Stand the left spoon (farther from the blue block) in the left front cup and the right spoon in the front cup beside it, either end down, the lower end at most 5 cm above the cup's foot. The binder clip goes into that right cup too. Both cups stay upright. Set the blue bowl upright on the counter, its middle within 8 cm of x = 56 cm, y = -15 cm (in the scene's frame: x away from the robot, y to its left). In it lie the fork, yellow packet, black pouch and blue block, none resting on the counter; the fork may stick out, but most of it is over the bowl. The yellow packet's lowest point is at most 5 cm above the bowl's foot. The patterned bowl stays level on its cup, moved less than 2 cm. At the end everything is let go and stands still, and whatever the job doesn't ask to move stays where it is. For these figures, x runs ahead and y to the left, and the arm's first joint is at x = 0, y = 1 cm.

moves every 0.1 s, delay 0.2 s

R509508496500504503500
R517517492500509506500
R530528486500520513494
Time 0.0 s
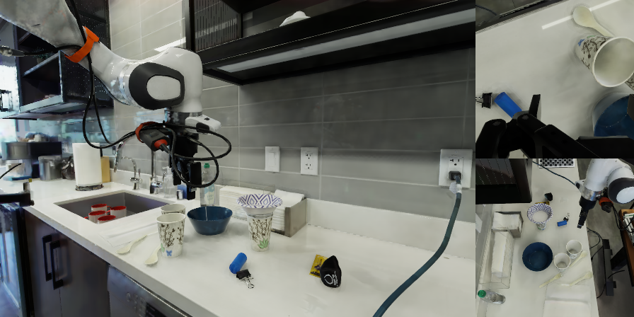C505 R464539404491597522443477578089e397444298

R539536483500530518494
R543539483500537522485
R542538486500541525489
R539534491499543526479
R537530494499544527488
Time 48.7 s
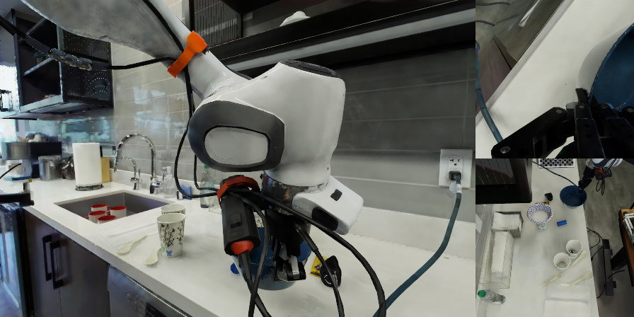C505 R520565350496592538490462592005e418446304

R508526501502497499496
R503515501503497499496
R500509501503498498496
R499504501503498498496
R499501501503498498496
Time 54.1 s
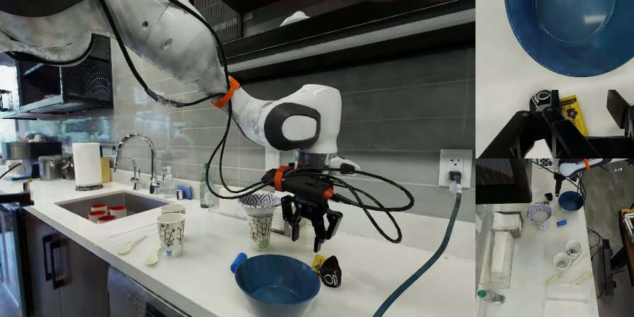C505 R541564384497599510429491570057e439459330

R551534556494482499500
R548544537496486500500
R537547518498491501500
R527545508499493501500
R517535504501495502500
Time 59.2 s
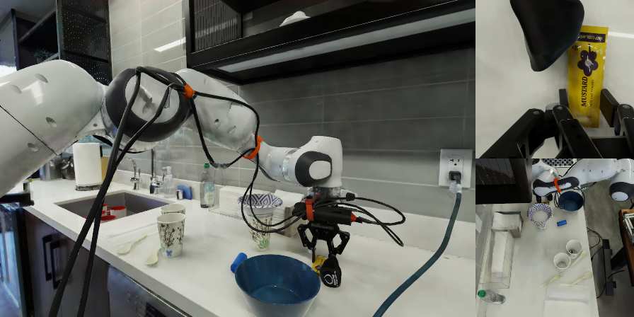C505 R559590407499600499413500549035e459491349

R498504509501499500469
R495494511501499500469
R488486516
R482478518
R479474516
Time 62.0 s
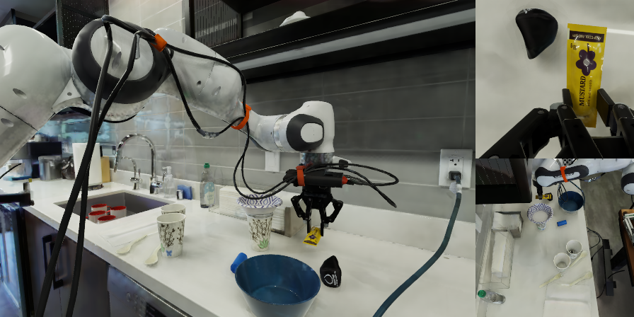C505 R554565404502600500413502550032e451476343

R430510429501496502490
R425531437502496501490
R430551453502497500490
R439561465501497499490
R459558479501497499490
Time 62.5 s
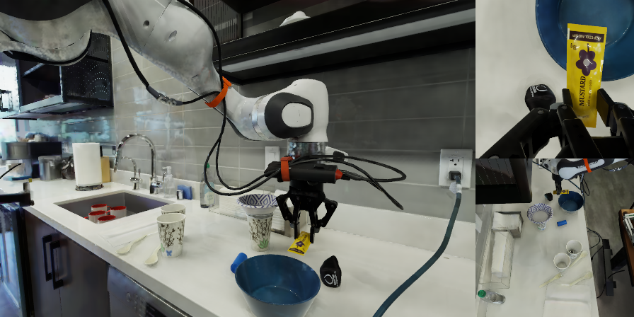C505 R536562379499600499414500550032e437457328

R477551489501497499490
R493537495
R503527499
R506520501
R506516501
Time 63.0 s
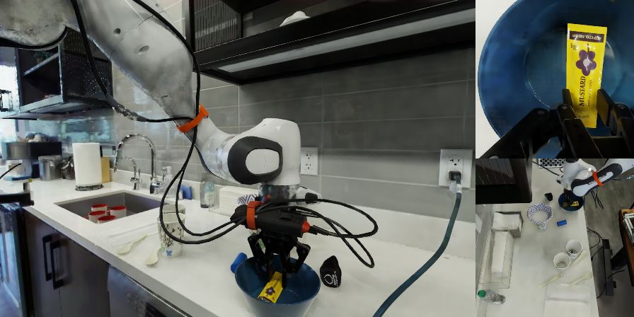C505 R521582371499600498413500549032e432453325

R507511502
R507507502
R508504503
R508503503
R508503503
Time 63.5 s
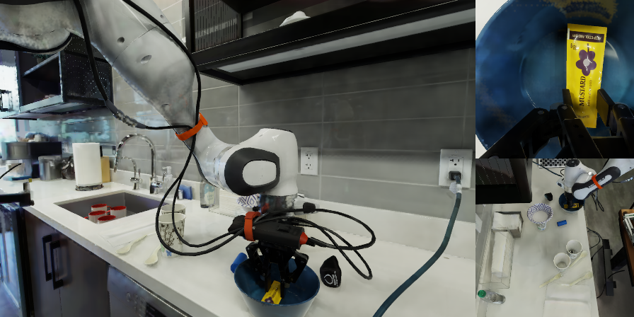C505 R520586371500600498413501549032e433454326

R508503503
R508503502
R508502501
R507501500
R506500501
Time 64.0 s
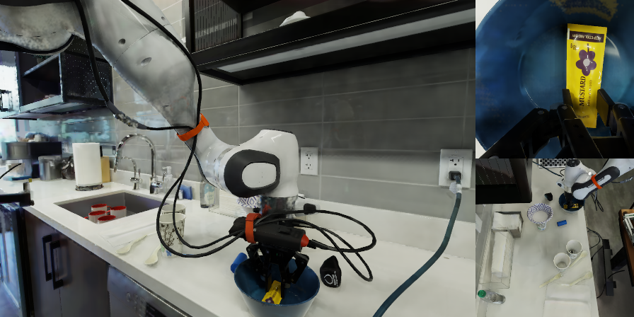C505 R521586371500600500412500548032e433455326

R503499501
hold
hold
hold
hold
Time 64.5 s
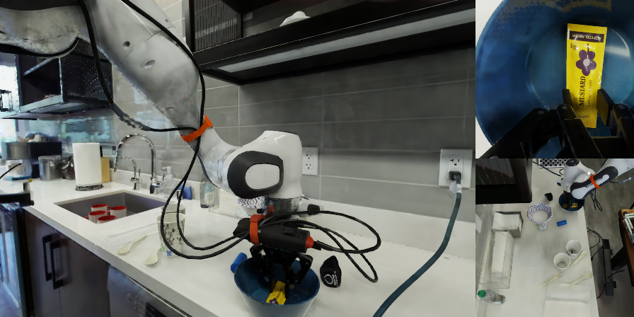C505 R523587371500600500412500548032e434455327

hold
hold
hold
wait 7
R500499500500501500514
R500499500500501500513
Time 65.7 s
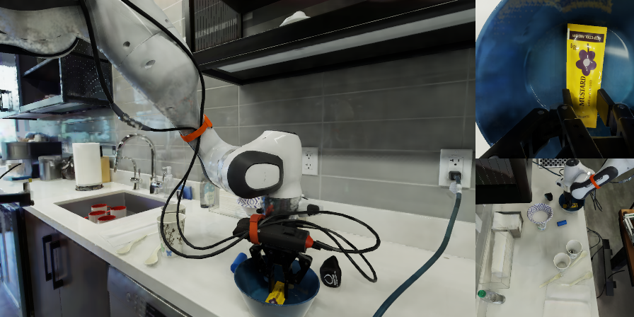C505 R523587371500600500412500547032e434455327

R500499500500501500513
R500499500500501500507
hold
hold
hold
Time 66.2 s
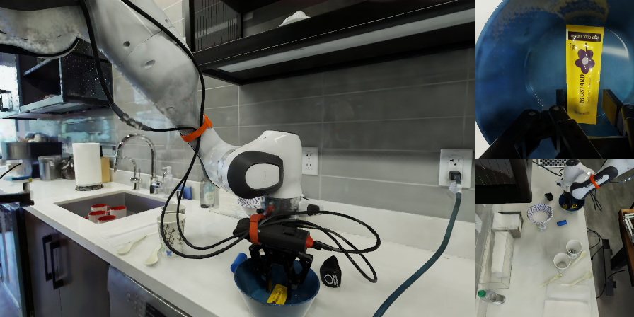C505 R523587371500600500412500548045e434455327

hold
hold
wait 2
R500491500
R500481500
R502463503500499500500
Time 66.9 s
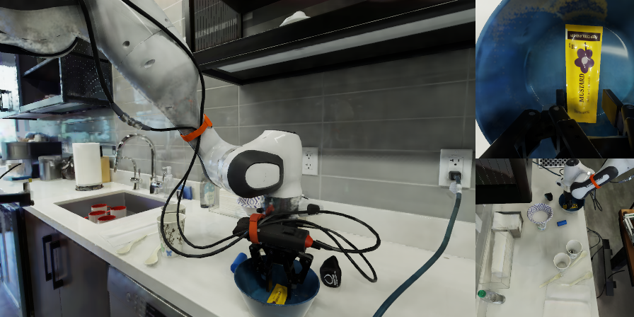C505 R523586371500600500412500548045e434455327

R503448505500498499500
R500448517500495499505
R495455527499493499505
R476471540498491499511
R459485549498490499508
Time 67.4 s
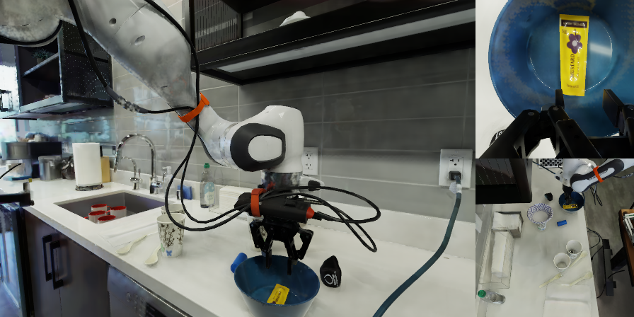C505 R523572375499600502412498547048e430452323

R446504554498490499509
R440516553498491498500
R452529541498493498500
R468536532499495497500
R488536519499497497500
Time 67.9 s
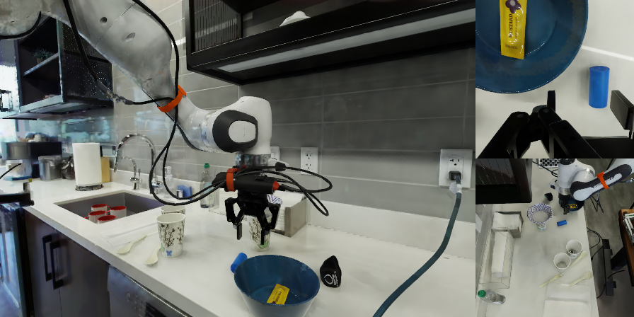C505 R506568395497600501407497537061e425451325

R501534512499498497500
R507528507500499497500
R508523505
R507516505
R506511504
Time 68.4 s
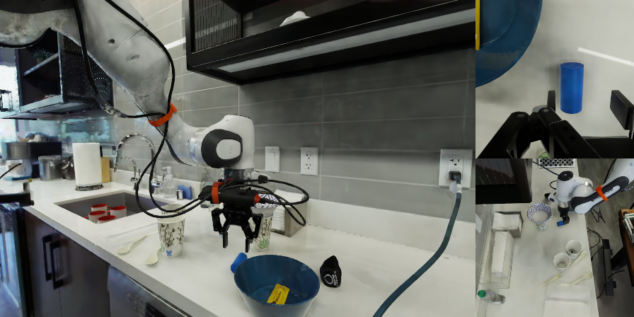C505 R499577402498600499406498534061e425452329

R505508504
R505506504
R505506504
R504506502
R503506500
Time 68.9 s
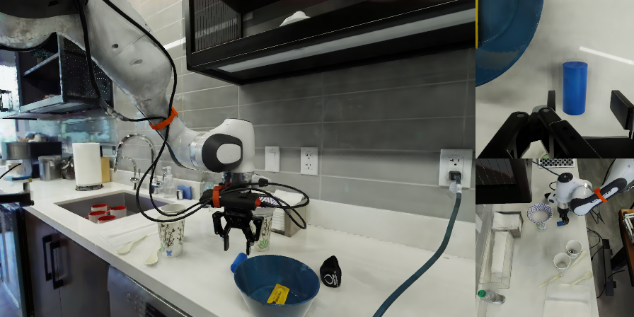C505 R500579402499600500406499534061e426453330

R503504499
R502501498
hold
hold
hold
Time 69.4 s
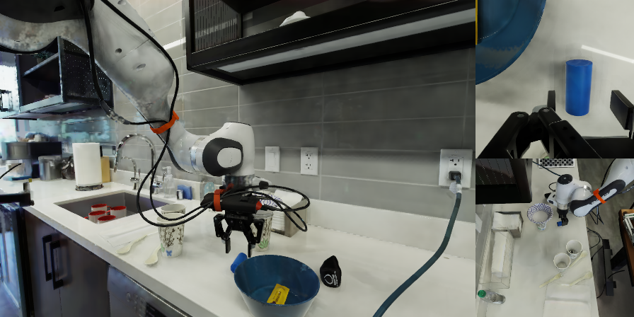C505 R501581403500600500406500534061e427454331

hold
hold
hold
hold
hold
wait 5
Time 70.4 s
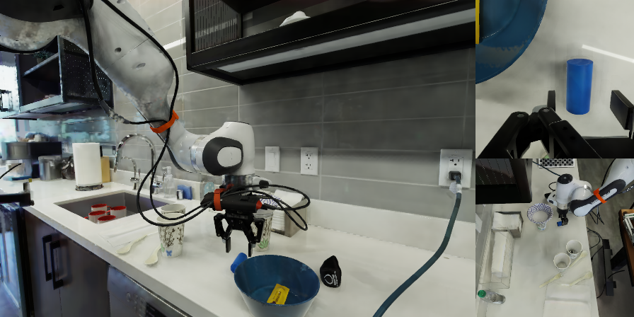C505 R501580403500600500406500534061e427454331

hold
R500511500
R501520500
R502526501
R504529503
R504527504
R504522504
R503516504501500500487
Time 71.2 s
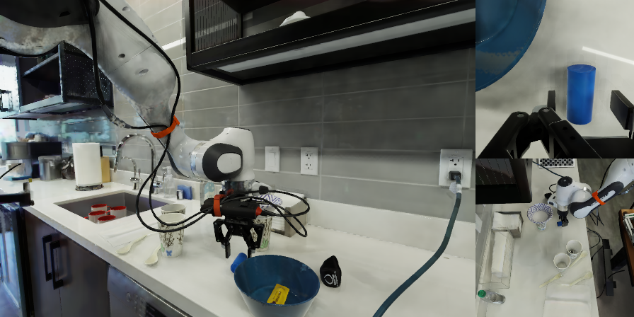C505 R501585402500600499406500534061e428455333

R503511504501500500487
R503507504501500500460
R503506504501500500460
R503506504501500500460
R503506504501500500462
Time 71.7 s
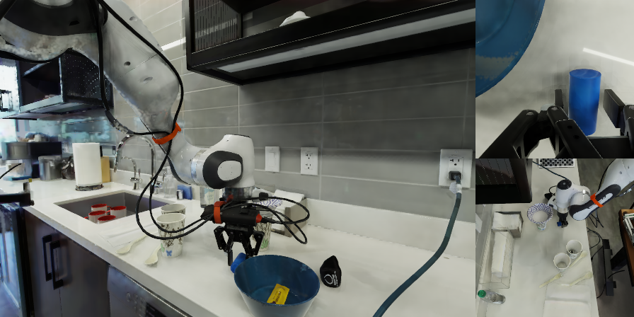C505 R501589402500600499406501534043e430456335

R502498503501500500471
R500490503501500501471
R496479501501500501471
R493468499
R489463496
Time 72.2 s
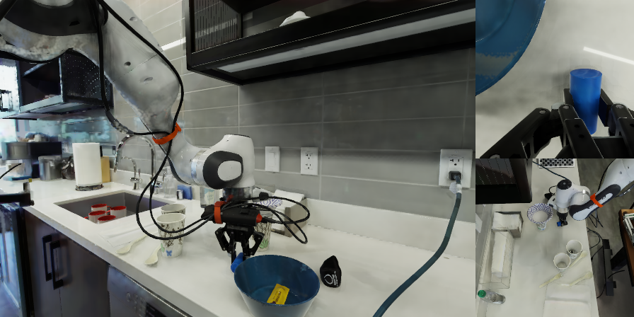C505 R501588403501600499406501534029e429456334

R487461494
R488470493
R489481493
R490490492
R491495493
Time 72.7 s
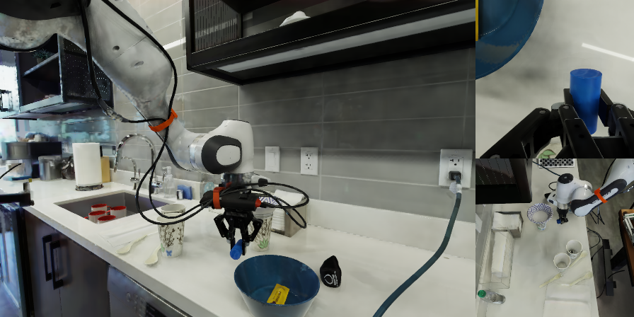C505 R500579404501600501406500533029e426453330

R493496494
R496496496
R498497498
R499498500
hold
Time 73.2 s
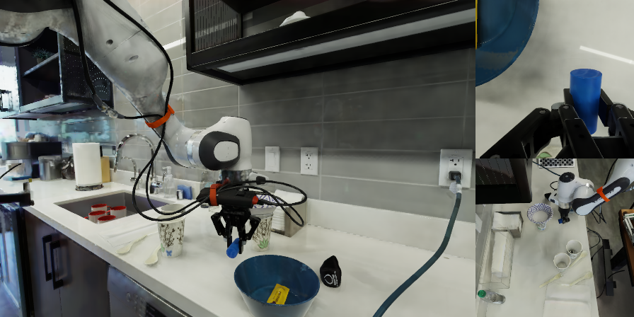C505 R498577402499600500406499534029e425452328

hold
hold
R502501500
R502501500
R502501500
R502501500
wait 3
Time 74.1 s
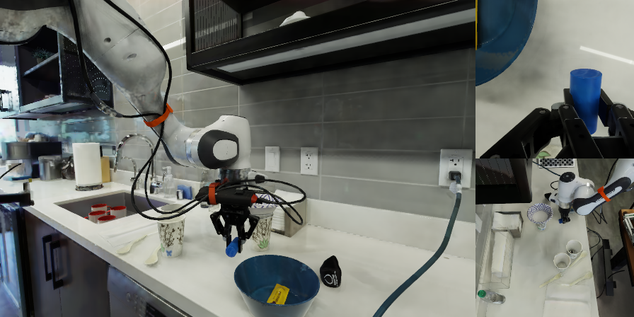C505 R498577402500600500406500534029e424452328

hold
R502490496
R503480490
R514469471
R524461454
R534468436
R540478423
R533504426
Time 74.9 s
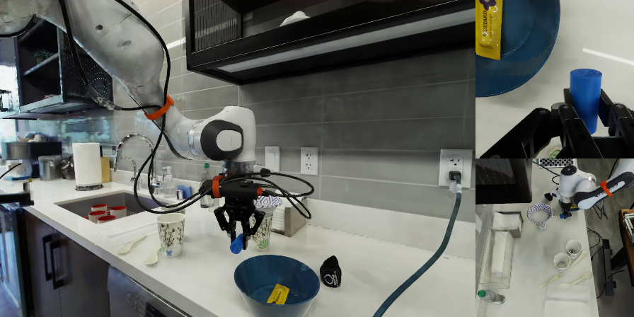C505 R503570394500600499406500535029e423450324

R523524434
R510537460501497500490
R503543482502497499490
R501538498502497499490
R501532504502497499490
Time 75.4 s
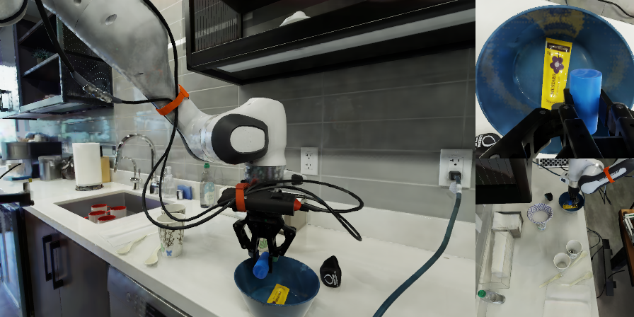C505 R514573369499600498407500536029e424449317

R501524505503497500490
R500517505503498500490
R500510505504498500490
R500506506504498499490
R501503506504498499490
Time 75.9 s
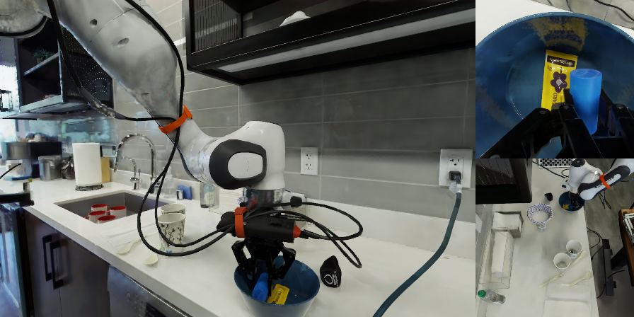C505 R513583367499600496406501535029e427451321

R501502506504498499490
R500502505504498500490
R500502505503498500490
R500502504503499500490
R501501502
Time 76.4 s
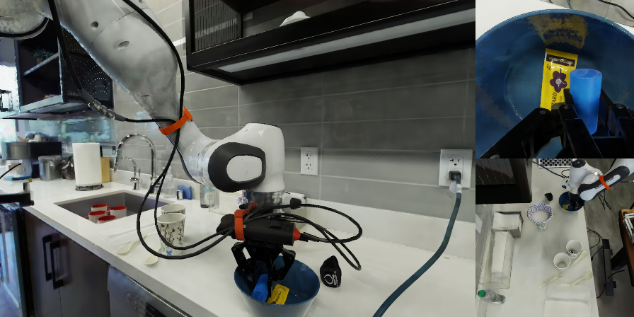C505 R513583368500600498406500535029e427451321

hold
hold
hold
hold
hold
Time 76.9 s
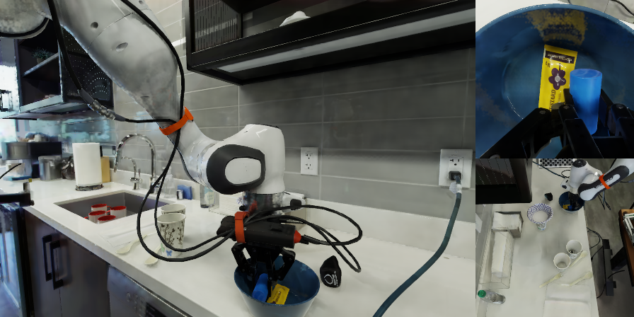C505 R513584369500600500406500534029e428451321

hold
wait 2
R500500500500500500514
R500500500500500500513
R500500500500500500513
R500500500500500500506
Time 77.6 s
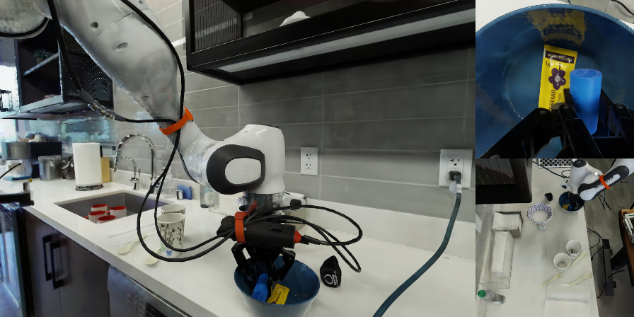C505 R513584369500600500406500534032e428451321

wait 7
R500492500
R500484500
R502471501
R503460501
R519455506499500501509
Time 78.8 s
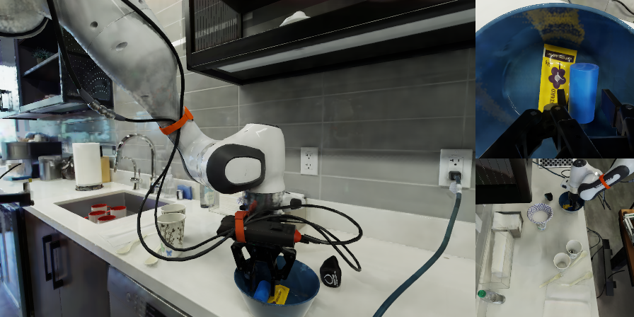C505 R513583369500600501406500534042e427451321

R535456511498501501509
R555466516497501501523
R568477520497501501516
R581492526497502501525
R589503531497501502516
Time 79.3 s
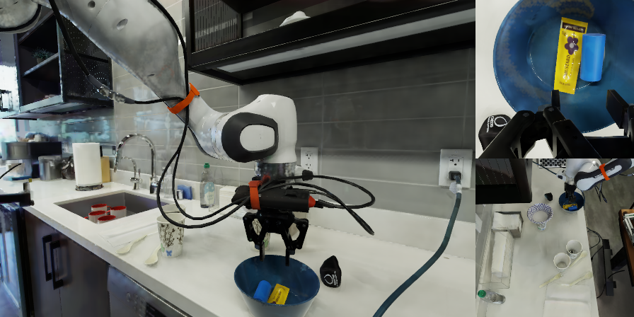C505 R523568374501600503406500534058e428451320

R584513530497501502508
R577518528497500503500
R557522522497500503500
R541521517497500502500
R525517511
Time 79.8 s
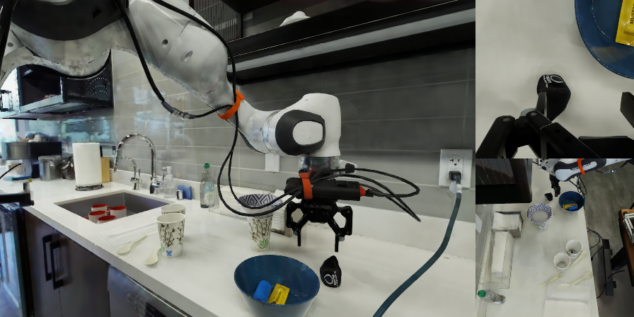C505 R549568382502600502407501537078e444463332

R514512507
R507505504
R504499502
R503497501
R502496501
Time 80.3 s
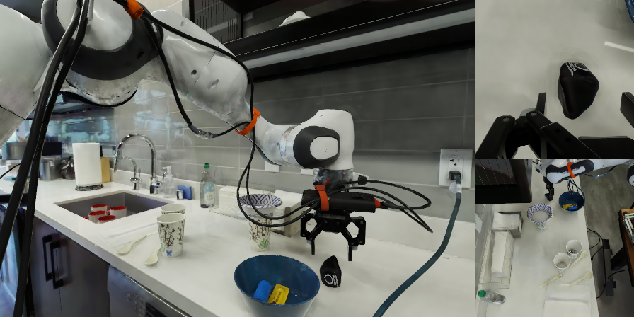C505 R557575386502600500407502536078e452472337

R501497501
R500498501
hold
hold
hold
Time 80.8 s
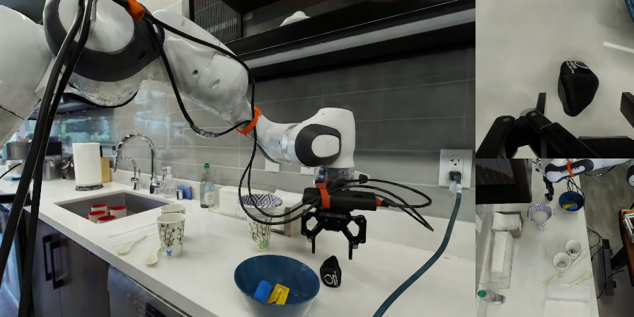C505 R557574386501600500407501536078e452472337

hold
hold
hold
hold
hold
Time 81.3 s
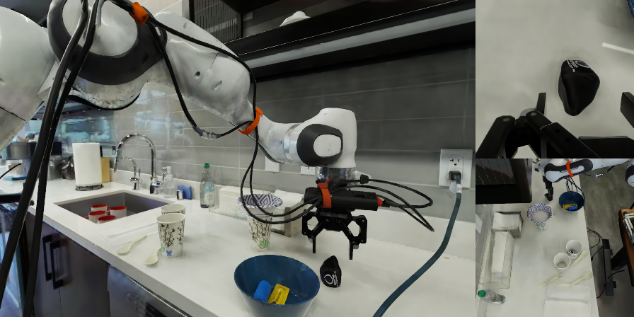C505 R557574386500600500407500536078e453473338

R501511500
R502523501
R503533502
R505539503
R506535504
R506528504
R505519504
R505512503
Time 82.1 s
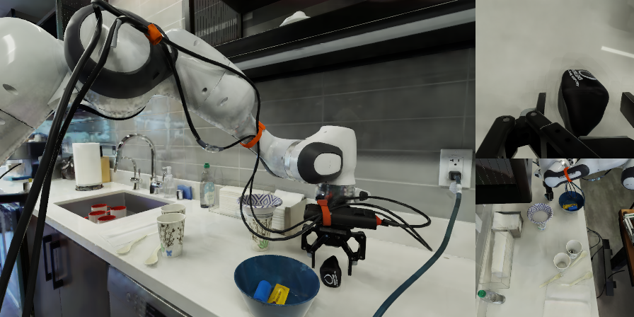C505 R557585386498600498407499536078e455477339

R505506503502501498485
R505503503502501498485
R504502503502501498460
R504502503502501498460
R504502503502501498460
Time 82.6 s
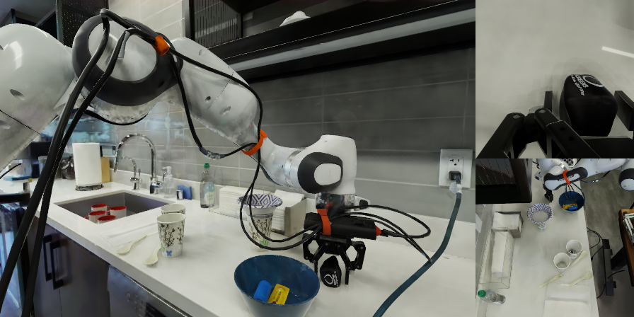C505 R557589386498600498407499537065e457479340

R503502502501501499460
R501494501501500499460
R500485500500500500460
R499474499500500500460
R497464498500500500460
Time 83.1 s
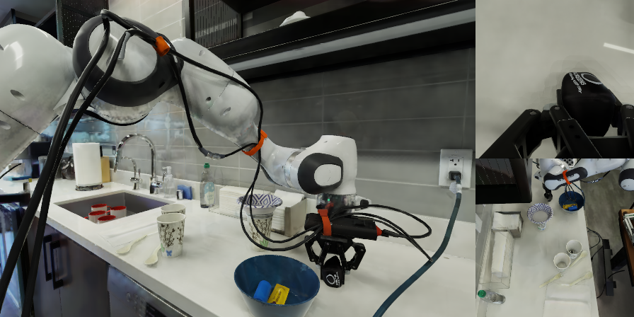C505 R559589387500600500407500537043e457479340

R493460496
R490460494
R489471492
R490481492498500502490
R491490491497500502490
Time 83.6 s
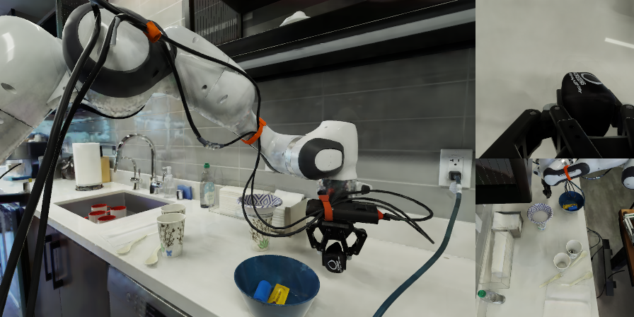C505 R560580388502600502407501537043e455476339

R491495491497500502490
R491496491497500502490
R492495491497500502490
R493495492
R495495493
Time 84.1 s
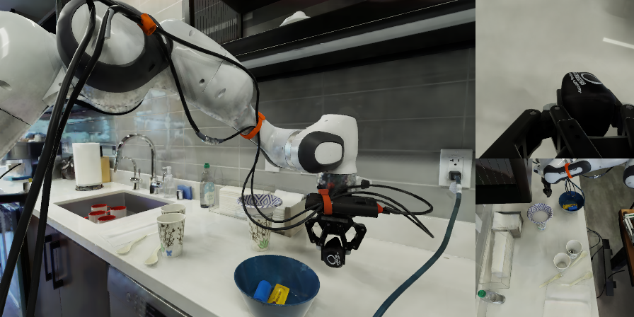C505 R559577388500600502407500537043e454475338

R496496496
R497498498
R498500499
hold
hold
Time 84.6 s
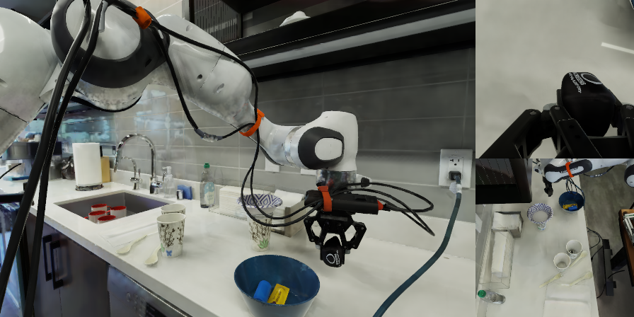C505 R558576386499600500407499537043e454474337

R500501502
R501500502
R502500501
R502500500
R502500500
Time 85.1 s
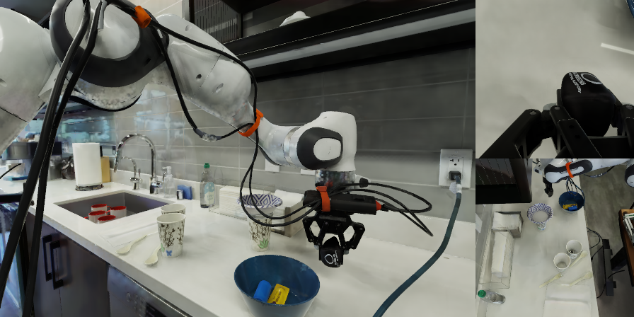C505 R557576386499600500407499537043e453473338

R502500500
hold
R502500501
R502500501
R502500501
R502500501
R502500501
R499491499500493499490
R495482496500487499490
R484474489501474500490
R472469482501463501490
R455473473501454502490
R444477466501450502490
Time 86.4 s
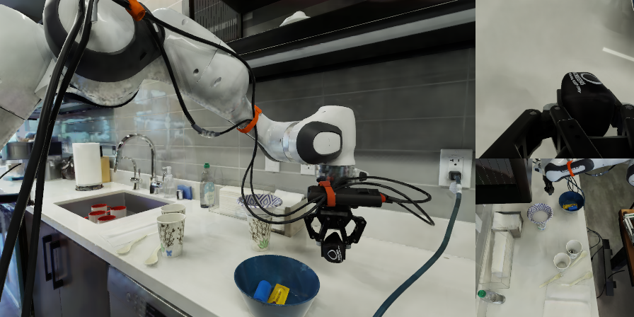C505 R557572385502600499403502524043e451471336

R433487459501448502490
R427494454501446502490
R427510453501452501490
R431523453502458501490
R449534465502471500490
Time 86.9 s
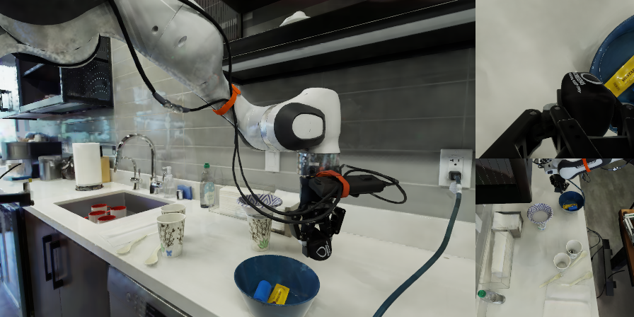C505 R541566373500600498406499466043e440458326

R465540477502481500490
R481535489501489500490
R490530496501494500490
R495521499501496500490
R497517499501497500490
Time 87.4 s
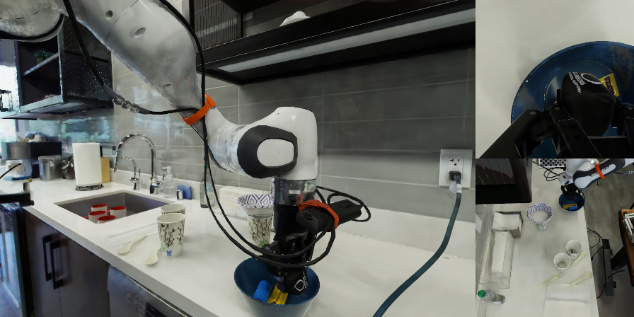C505 R526577362500600499419499441043e432452320

R499511499501497500490
R500507500501497500490
R501504500502497500490
R501503500502497500490
R501503500501497500490
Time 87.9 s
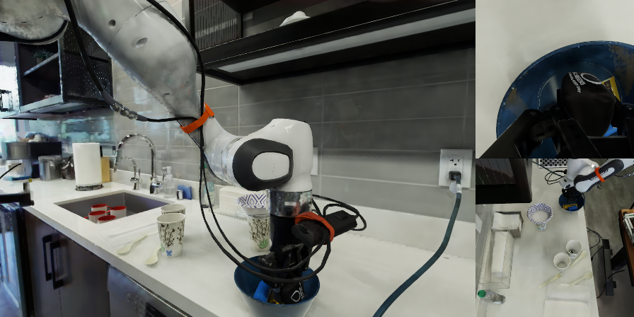C505 R525582362500600499420499440043e433453320

R500503501
R500503501
R500502502
hold
hold
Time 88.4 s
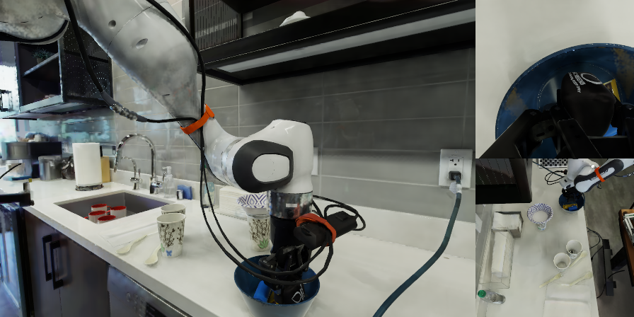C505 R525582362500600499422500438043e434453320

hold
hold
R500499501501501500514
R500499501501501500513
R500500500500500500513
R500500499500500500507
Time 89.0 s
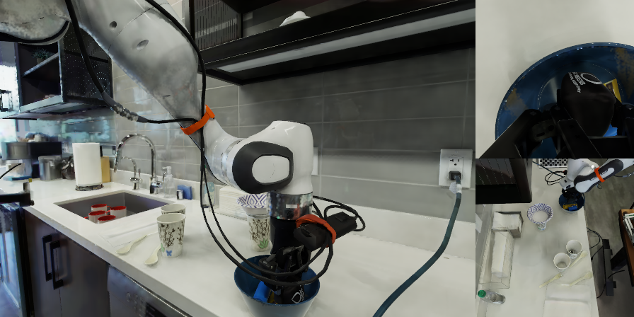C505 R525583362500600500421500438046e434453320

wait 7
R500494500
R500488500
R500482500
R499476500
R497467499
